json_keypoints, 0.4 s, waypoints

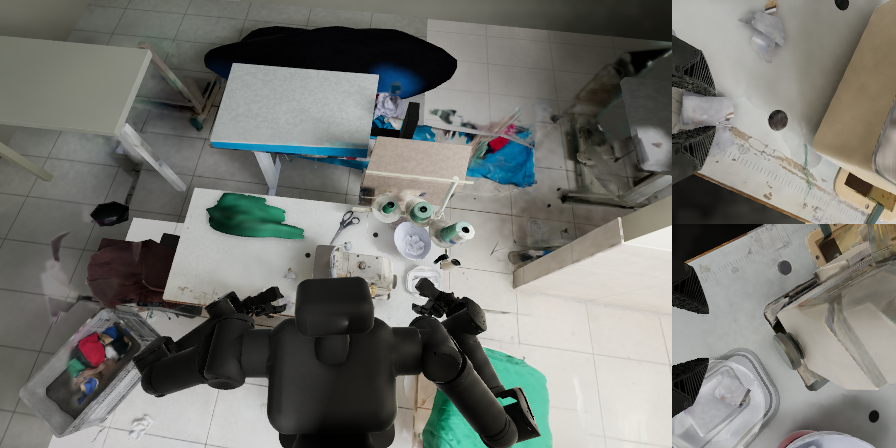R 171 -330 136, 22 27 -94, 77 -64 0, 42. L 192 216 18, 19 -46 -87, -92 -38 0, 30. Camera 16 -14 1451, 34 0 -94, -2 -100 -1
{"right": {"points": [144.8, -362.2, 248.6, 147.1, -310.5, 135.9, 195.1, -350.3, 135.9]}, "left": {"points": [169.7, 271.2, 122.3, 169.6, 207.0, 18.0, 215.4, 225.8, 18.1]}}

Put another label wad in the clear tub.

{"right": {"points": [144.4, -362.2, 248.4, 146.6, -310.3, 135.7, 195.1, -350.6, 135.7]}, "left": {"points": [169.7, 270.6, 152.0, 174.6, 208.4, 47.7, 210.3, 223.0, 47.8]}}
